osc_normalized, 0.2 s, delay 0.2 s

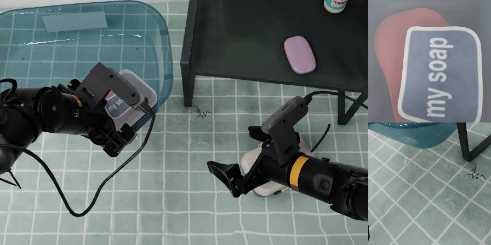R 263 -88 108, 48 65 -59, 65 -72 -25, 99. L 318 122 126, 30 -31 -90, -71 -70 1, 88. Camera -5 9 890, 38 -1 -93, -4 -100 0

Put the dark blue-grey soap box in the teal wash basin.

[0.062, -0.034, -0.005, -0.004, 0.096, -0.205, -1.00, 0.121, 0.132, -0.001, -0.006, -0.018, 0.219, 0.06]
